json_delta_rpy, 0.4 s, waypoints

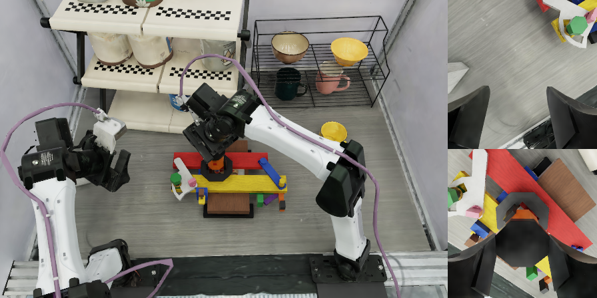R 280 50 194, 35 31 -88, 67 -74 1, 58. L 208 295 226, 56 -37 -74, -56 -83 0, 70. Camera -193 21 953, 53 0 -85, -2 -100 -1

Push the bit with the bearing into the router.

{"right": {"position": {"x": -1.5, "y": 1.5, "z": 0.6}, "rotation": {"roll": 2.4, "pitch": -1.4, "yaw": 0.5}, "grip": 0.17}, "left": {"position": {"x": 0.6, "y": 0.8, "z": 0.4}, "rotation": {"roll": -0.1, "pitch": 0.0, "yaw": 0.5}}}
